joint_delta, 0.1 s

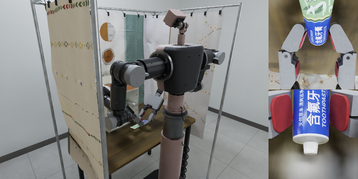R joints -85 96 92 -77 37 87 -100, 301 9 56, -4 68 -74, 100 7 1, 32. L joints -92 -87 -97 101 -42 -104 85, 296 80 102, -1 -61 -79, 100 0 -1, 106. Camera -596 848 805, 72 -60 -34, -64 -77 0

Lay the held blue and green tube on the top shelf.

L496498503504501495492500
